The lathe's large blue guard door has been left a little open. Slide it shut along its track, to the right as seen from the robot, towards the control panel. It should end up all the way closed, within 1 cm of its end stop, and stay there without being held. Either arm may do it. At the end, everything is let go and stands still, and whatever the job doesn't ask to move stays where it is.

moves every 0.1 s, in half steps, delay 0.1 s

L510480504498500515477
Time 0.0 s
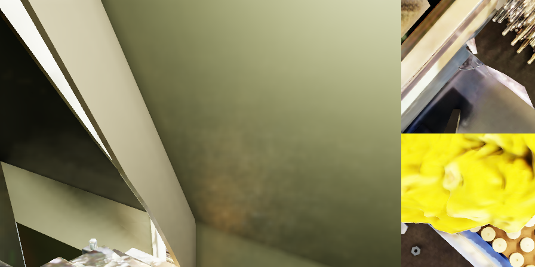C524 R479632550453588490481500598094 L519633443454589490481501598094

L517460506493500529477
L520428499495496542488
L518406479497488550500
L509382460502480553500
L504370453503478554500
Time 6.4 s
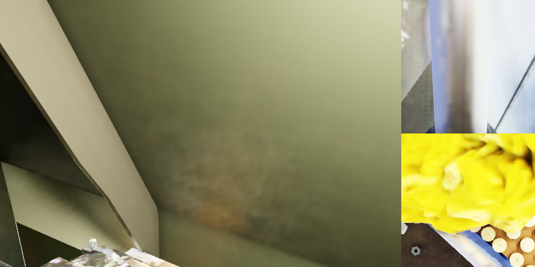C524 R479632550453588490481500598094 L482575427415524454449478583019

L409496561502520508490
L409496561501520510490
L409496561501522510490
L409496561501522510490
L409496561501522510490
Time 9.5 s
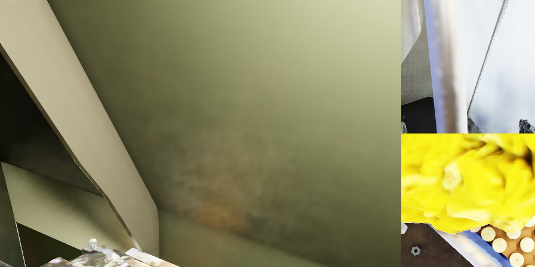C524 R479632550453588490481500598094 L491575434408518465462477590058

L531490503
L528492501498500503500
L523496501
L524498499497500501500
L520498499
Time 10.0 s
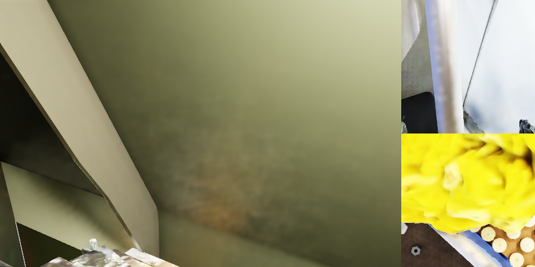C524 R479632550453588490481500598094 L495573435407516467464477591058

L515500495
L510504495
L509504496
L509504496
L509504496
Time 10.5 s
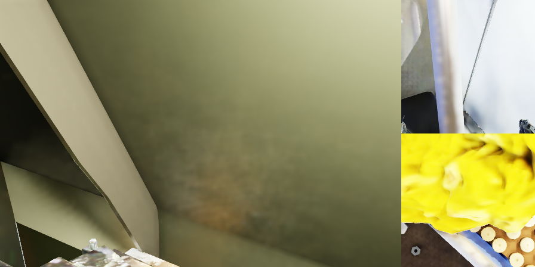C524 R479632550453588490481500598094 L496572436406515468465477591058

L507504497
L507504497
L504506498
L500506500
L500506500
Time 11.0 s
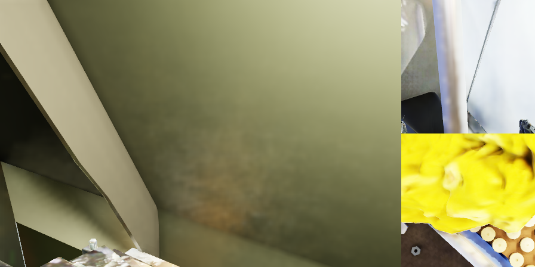C524 R479632550453588490481500598094 L497572435407514467465477591058

L500506500
L499504502
hold
hold
hold
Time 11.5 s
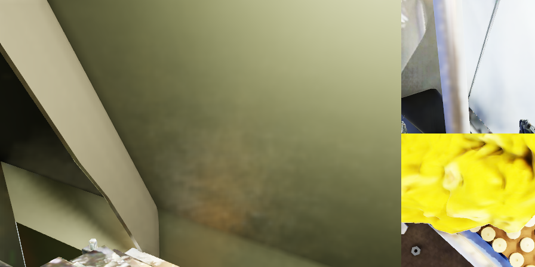C524 R479632550453588490481500598094 L497573435407515467464478591058

hold
hold
hold
hold
hold
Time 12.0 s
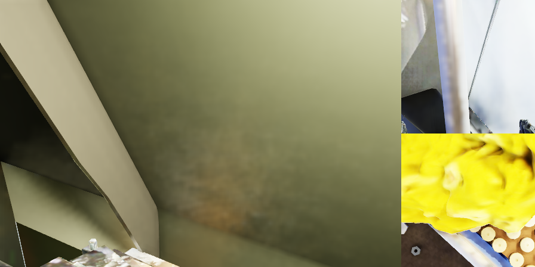C524 R479632550453588490481500598094 L497573435407515467464478591058

hold
hold
hold
hold
hold
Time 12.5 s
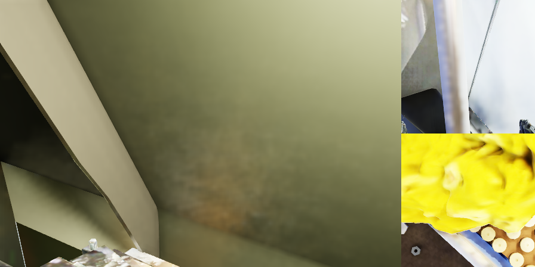C524 R479632550453588490481500598094 L497573435407515467464478591058

done
